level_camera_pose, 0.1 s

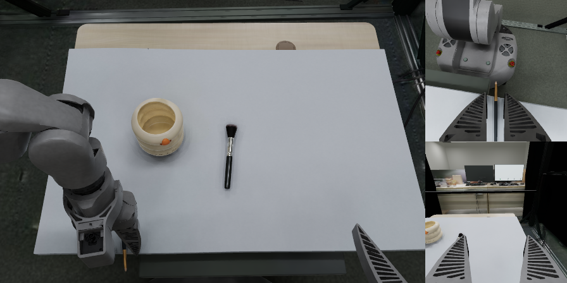R 281 504 74, 0 36 93, 100 1 -1, 119. L -156 721 72, 5 95 -31, -99 0 -17, 36. Camera 738, 2 92 39, 100 -2 0
R570626269500536593600501499119 L461680268505595469401500483036

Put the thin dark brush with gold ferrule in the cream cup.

hold
